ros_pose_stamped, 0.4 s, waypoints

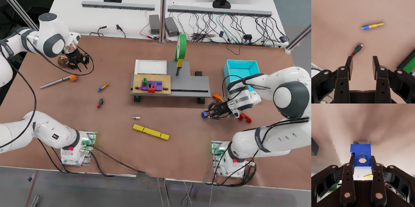R 249 -367 49, -12 70 -71, -98 -18 0, 33. L 397 460 320, 0 0 -100, 58 -81 0, 35. Camera -163 -22 1113, 41 2 -91, 7 -100 1
right_pose: {position: {x: 0.2495, y: -0.3675, z: 0.0491}, orientation: {x: -0.709, y: 0.593, z: 0.293, w: 0.245}}
right_gripper: {position: 0.0328}
left_pose: {position: {x: 0.3971, y: 0.4601, z: 0.3196}, orientation: {x: 0.952, y: 0.307, z: 0.000, w: 0.002}}
left_gripper: {position: 0.0350}

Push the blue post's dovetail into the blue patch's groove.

right_pose: {position: {x: 0.2692, y: -0.3308, z: 0.1300}, orientation: {x: -0.702, y: 0.601, z: 0.290, w: 0.249}}
right_gripper: {position: 0.0000}
left_pose: {position: {x: 0.3776, y: 0.3469, z: 0.2983}, orientation: {x: 0.978, y: 0.203, z: -0.006, w: 0.049}}
left_gripper: {position: 0.0003}
